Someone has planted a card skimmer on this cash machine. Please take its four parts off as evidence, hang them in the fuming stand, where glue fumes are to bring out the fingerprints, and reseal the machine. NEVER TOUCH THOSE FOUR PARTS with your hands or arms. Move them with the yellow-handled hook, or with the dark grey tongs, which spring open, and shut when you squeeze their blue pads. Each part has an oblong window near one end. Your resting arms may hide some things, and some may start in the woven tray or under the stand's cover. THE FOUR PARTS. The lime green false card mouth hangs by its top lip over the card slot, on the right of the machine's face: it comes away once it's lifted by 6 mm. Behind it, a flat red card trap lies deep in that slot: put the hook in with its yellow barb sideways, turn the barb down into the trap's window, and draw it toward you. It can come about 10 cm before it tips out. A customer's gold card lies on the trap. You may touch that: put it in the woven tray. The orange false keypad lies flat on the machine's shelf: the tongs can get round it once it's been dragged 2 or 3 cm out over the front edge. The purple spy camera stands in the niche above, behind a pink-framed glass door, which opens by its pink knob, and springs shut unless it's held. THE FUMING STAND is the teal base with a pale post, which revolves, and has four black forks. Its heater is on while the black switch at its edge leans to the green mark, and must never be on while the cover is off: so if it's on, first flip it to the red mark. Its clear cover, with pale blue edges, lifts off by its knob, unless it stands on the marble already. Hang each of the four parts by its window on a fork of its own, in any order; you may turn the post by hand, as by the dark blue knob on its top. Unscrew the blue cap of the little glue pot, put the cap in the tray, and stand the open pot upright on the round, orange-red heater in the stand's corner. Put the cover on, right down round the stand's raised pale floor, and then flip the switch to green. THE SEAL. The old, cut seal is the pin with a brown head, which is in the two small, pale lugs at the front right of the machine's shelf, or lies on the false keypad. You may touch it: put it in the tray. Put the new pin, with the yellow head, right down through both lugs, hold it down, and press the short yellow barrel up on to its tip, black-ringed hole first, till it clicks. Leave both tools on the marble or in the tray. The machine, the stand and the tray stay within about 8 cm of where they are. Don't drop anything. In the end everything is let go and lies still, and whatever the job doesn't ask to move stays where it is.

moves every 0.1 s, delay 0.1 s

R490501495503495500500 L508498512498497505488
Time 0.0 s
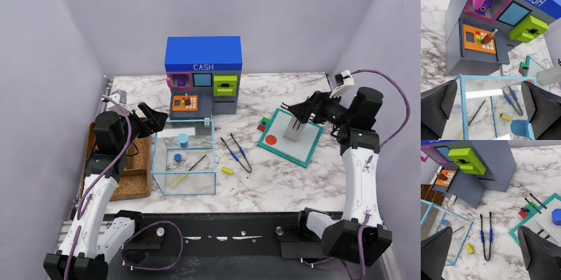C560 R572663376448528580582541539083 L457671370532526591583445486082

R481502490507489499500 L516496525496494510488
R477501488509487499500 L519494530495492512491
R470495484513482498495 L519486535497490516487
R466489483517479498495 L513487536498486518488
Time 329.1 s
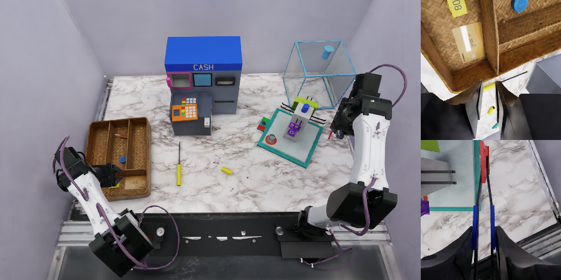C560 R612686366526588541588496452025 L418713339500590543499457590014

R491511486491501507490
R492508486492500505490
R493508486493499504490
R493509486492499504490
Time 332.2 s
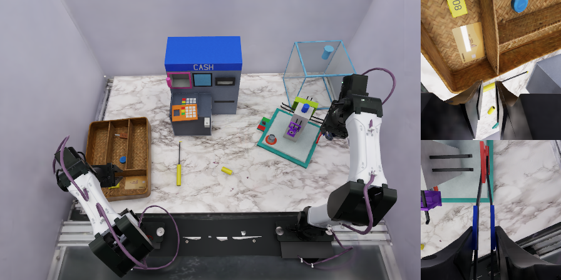C560 R603689365520591537587501451025 L418713339500590543499457590014

R491502506
R492502507
R495502506
R495502507
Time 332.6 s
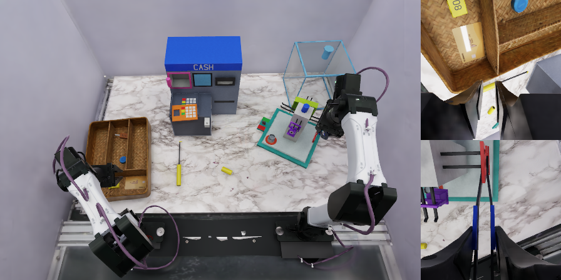C560 R600689366520590538588501452025 L418713339500590543499457590014

R495502508
R496502508
R495501508
R495500509
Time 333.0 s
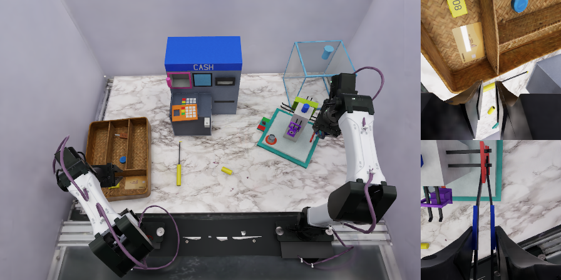C560 R598690367520591537587501451025 L418713339500590543499457590014

R495499509
R497498508
R499498507
R501497506
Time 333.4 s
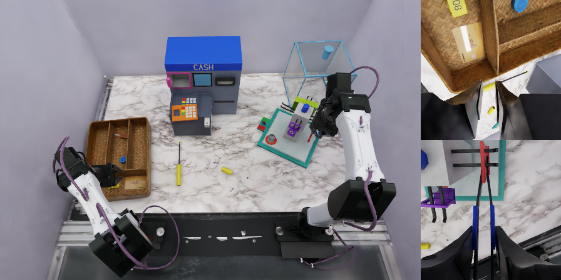C560 R596691368520591537587501451025 L418713339500590543499457590014

R501497506
R501497506
R501497506
R501498504
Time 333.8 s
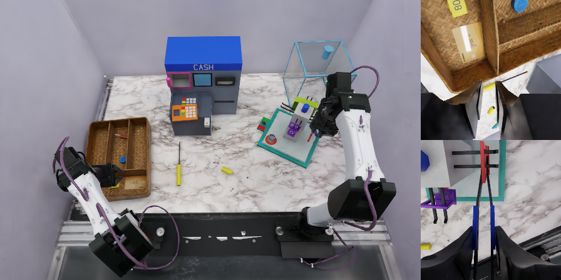C560 R596690369520591537587501451025 L418713339500590543499457590014

hold
hold
R500500498
R500500498
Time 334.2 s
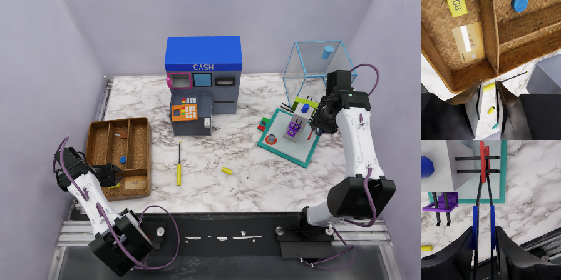C560 R597690370520590538587501451025 L418713339500590543499457590014

hold
hold
hold
hold
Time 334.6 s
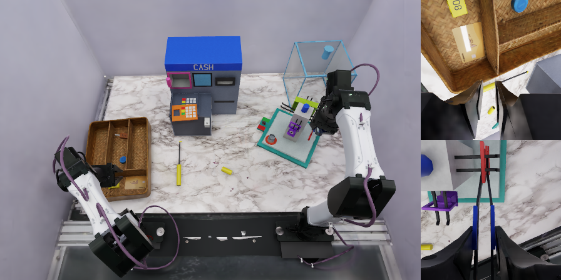C560 R597690370520591537587501451025 L418713339500590543499457590014

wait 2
R500503500
R500506500
R500506500
R500510500
R500512500
R500512500
R500509500
R500506501
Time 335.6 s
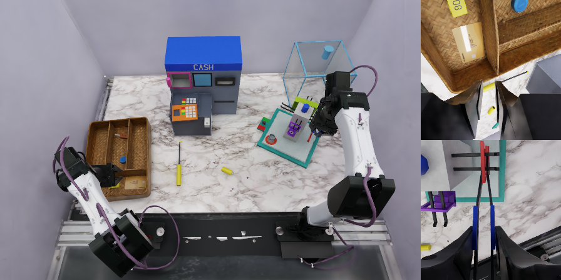C560 R597692369520591536587500451025 L418713339500590543499457590014

R500505501
R500504500
hold
hold
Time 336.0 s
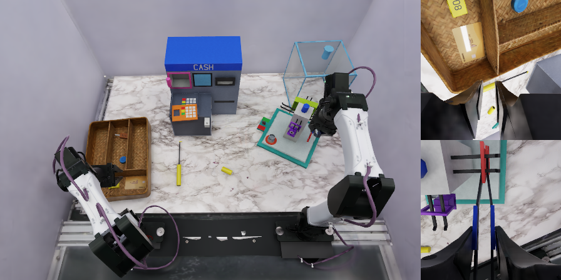C560 R597693370520591536587500451025 L418713339500590543499457590014

R500500498500500501504
hold
hold
hold
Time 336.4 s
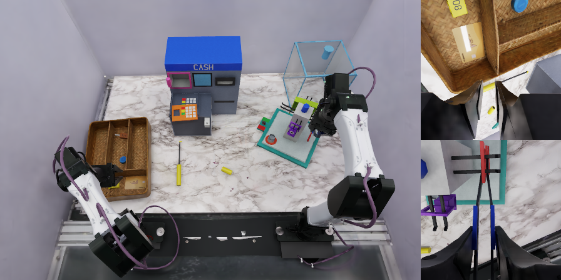C560 R597693370520591537587501451025 L418713339500590543499457590014

hold
R499499498499500501514
R499499499499500501512
R499499499499500501510
R499499499
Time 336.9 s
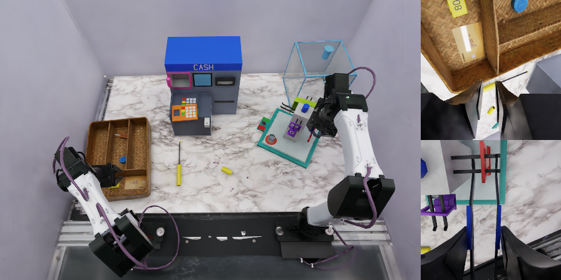C560 R597693370520591537587501451038 L418713339500590543499457590014

hold
hold
hold
R500498502
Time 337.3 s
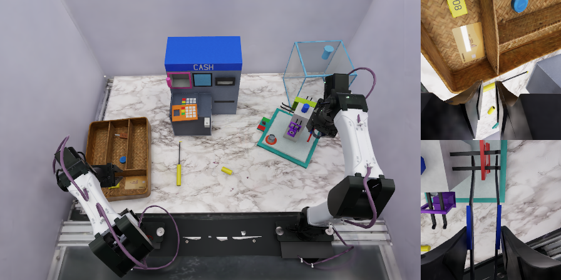C560 R596693369519591536587501451039 L418713339500590543499457590014

R500498502
R500498502
R500498502
R500499502
